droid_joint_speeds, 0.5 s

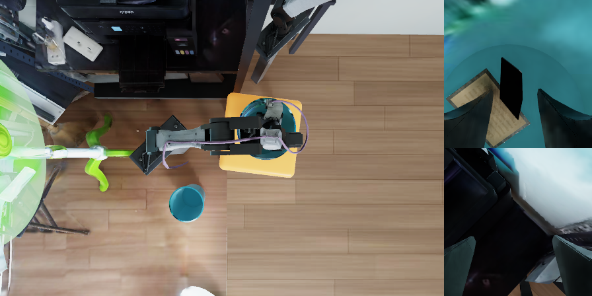R joints 21 59 75 -52 17 11, 271 -253 853, 83 1 -56, 1 -100 1, 87. L joints -132 143 84 -30 -40 -87, -219 -53 427, 46 -46 -76, -71 -71 0, 51. Camera -178 173 1404, 1 -2 -100, -69 -72 1

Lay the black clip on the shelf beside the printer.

[0.00, 0.00, 0.00, 0.00, 0.00, 0.00, 0.00, -0.01, -0.03, 0.03, -0.02, -0.03, 0.00, 0.49]
